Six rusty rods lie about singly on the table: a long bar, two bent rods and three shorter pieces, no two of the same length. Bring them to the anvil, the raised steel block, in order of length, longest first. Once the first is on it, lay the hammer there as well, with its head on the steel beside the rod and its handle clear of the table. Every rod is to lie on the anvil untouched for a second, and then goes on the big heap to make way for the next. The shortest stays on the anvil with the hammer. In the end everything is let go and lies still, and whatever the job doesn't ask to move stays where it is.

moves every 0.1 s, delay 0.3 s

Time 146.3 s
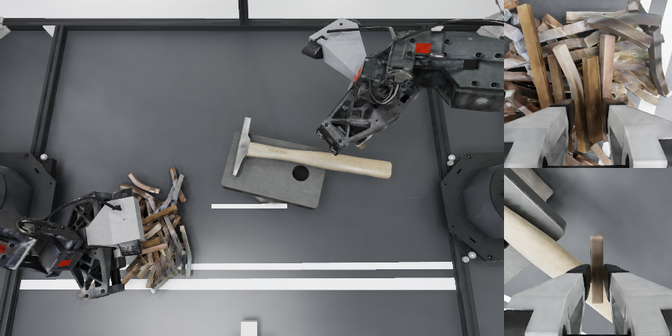C573 R539645302501600500577499563009 L452660260533594508525499403019

R471500483499478500492 L486464496
R472500482500478500492 L486468496501501499500
R472501482500478500492 L492480497
R472503482500477500492 L499488496
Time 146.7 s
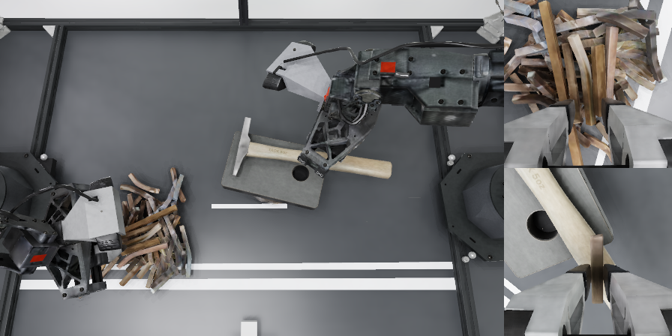C573 R530645296501600501557499582009 L448649261533594508526499404019

R472505483499478500492 L503494497
R473506484499478500492 L504494497
R482505488499486500492 L504495497
R487508490500491501492 L504495497
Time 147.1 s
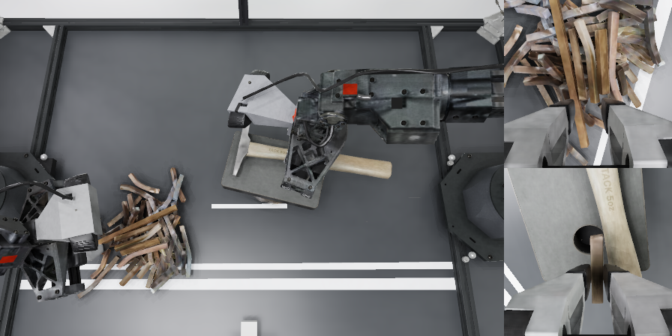C573 R520646290501600501532499595009 L445645261533594509526501403019

R489511493500492501492 L502496498
R489511493499493501492 L501498498
R492510495499495500492
R495508497
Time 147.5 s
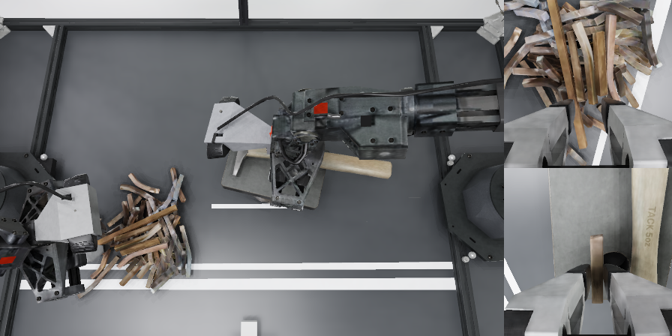C573 R515649286502600501518499598009 L445644261533594509525500403019

R497508498
R498505499
R500506498
R501508498
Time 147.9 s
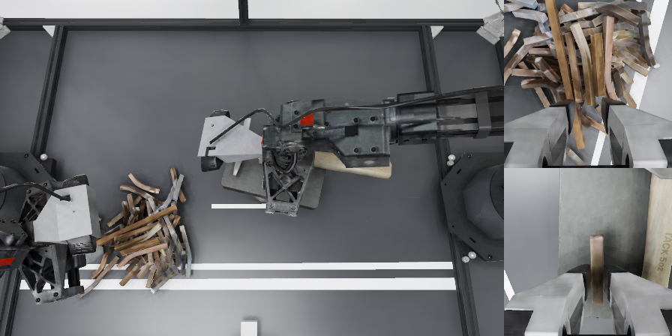C573 R513653285502600501513499599009 L446644260534594509525500403019

R502508498
R504508498
R504507498
R504507498
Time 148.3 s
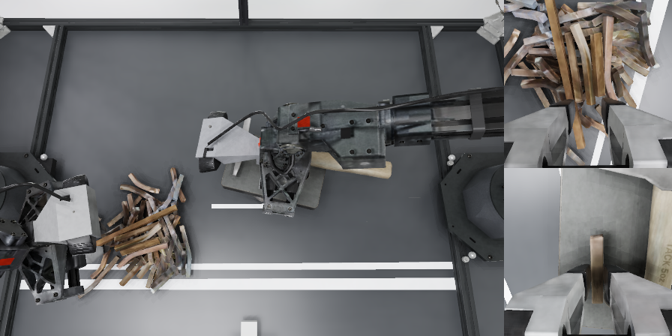C573 R512655285500600501513499599009 L446644260534594509525500403019

R504504498
R504503498
R504503498
R504503497
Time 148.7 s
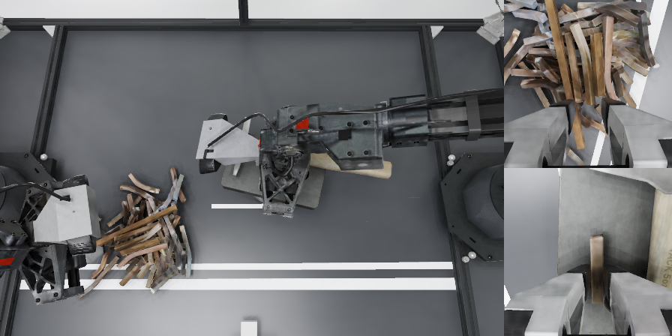C573 R512656285500600501513499599009 L446643260534594509525500403019

R503503499
R502501500
hold
hold
R501500500500501501520
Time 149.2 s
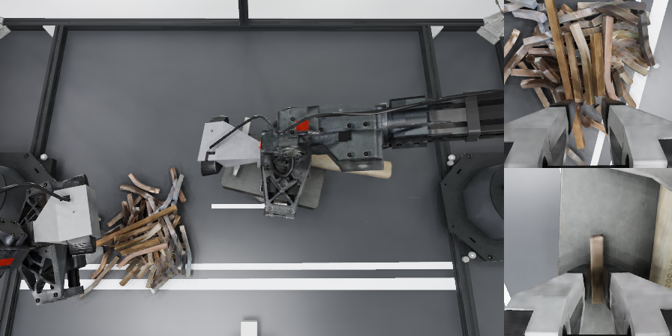C573 R512657285501600501513499599009 L446643260534594509525500403019

R501500500500500500520
R500500499500500500516
hold
hold
hold
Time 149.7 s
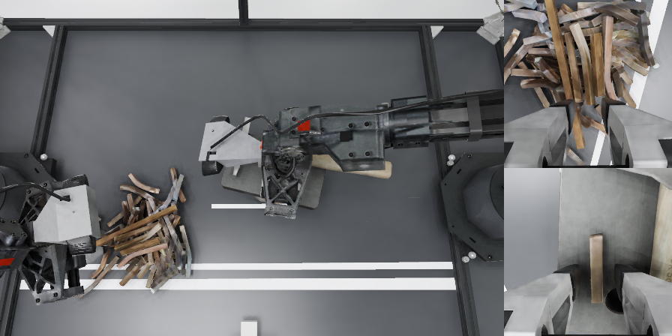C573 R513657285501600500513499599027 L446643260534594509525500403019

hold
R500493500
R500486500
R500475500
R498466501
R503458500500501503500
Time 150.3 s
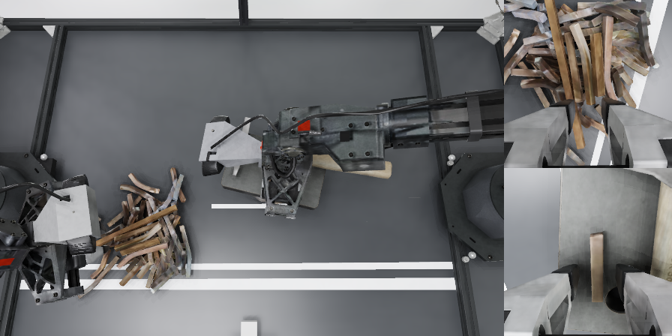C573 R514656285503600500513499599027 L446643260534594509525500403019

R509455501501501503500
R513459501501500504500
R515464501500500504500
R510477501
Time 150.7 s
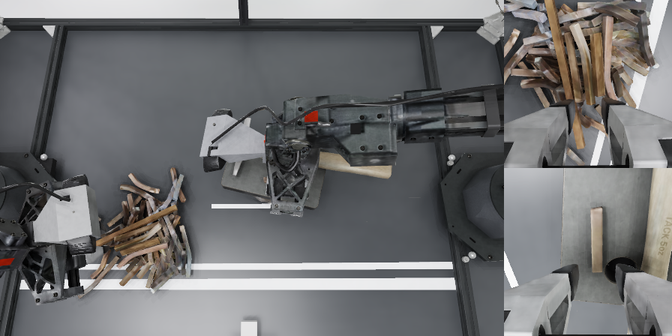C573 R516647284505600500513499599027 L446643260534594509525500403019

R505489502
R501495503
R501497502
R500497501
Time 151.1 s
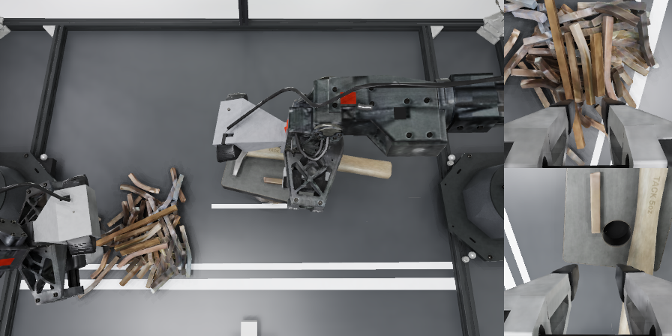C573 R520639284502600500513499599027 L446643260534594509525500403019

R500498501
hold
hold
hold
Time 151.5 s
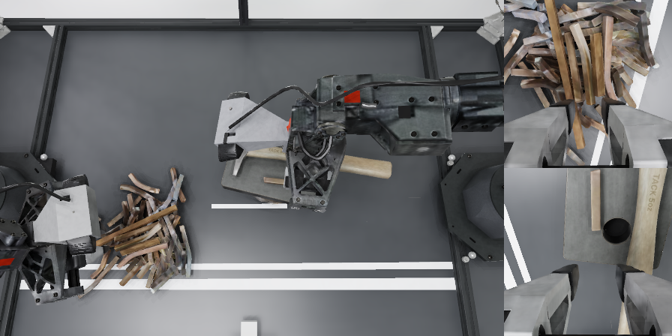C573 R520638284501600500512499599027 L446643260534594509525500403019

hold
hold
hold
hold
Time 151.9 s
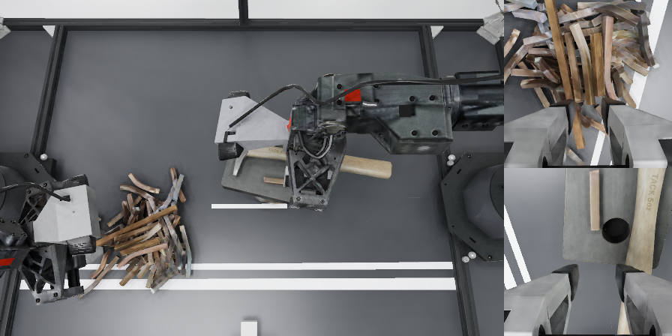C573 R520638284501600500512499599027 L446643260534594509525500403019

hold
hold
hold
hold
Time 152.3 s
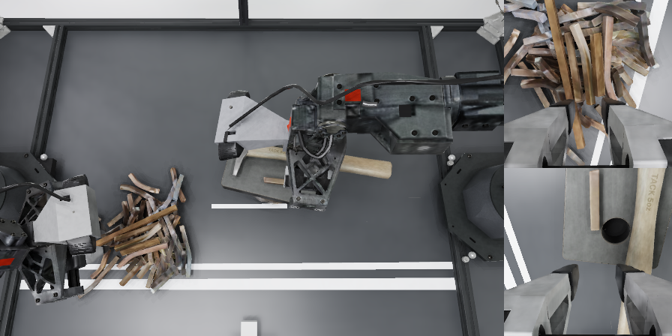C573 R520638284501600500512500599027 L446643260534594509525500403019

hold
hold
hold
hold
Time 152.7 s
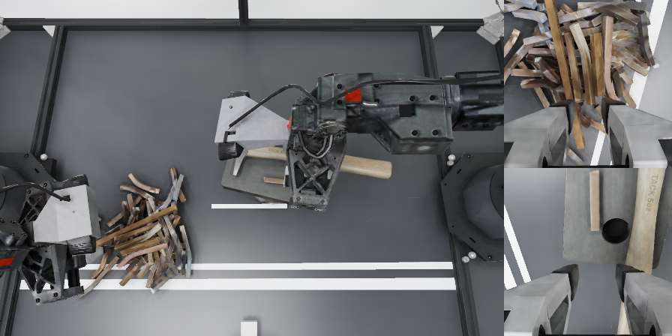C573 R520638284501600500512500599027 L446643260534594509525500403019

done
